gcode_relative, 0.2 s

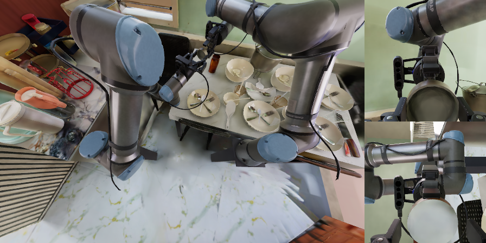R 504 -101 269, -77 62 -17, 13 -11 -99, 79. L 488 -87 267, 77 -62 17, -63 -78 0, 62. Camera -70 3 648, 38 2 -92, 2 -100 -1

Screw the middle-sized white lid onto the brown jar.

T1 G91 G1 X-1.3 Y1.1 Z-0.5 A0.0 B0.0 C0.0 S79.2
T2 G91 G1 X0.0 Y0.0 Z0.0 A0.0 B0.0 C0.0 S48.5
